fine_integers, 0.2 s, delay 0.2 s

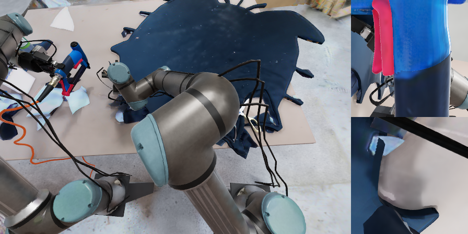R 569 369 94, 51 48 -72, -25 88 40, 0. L 485 517 232, -15 -97 -17, 6 -18 98, 48. Camera 70 -23 741, 39 7 -92, 7 -100 -5
56942,36865,9387,-1672,24630,6333,17,48454,51748,23206,17450,-589,-1772,4846

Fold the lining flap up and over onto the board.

58815,34272,8585,-2700,24639,7727,3,48451,51748,23231,17446,-587,-1773,785
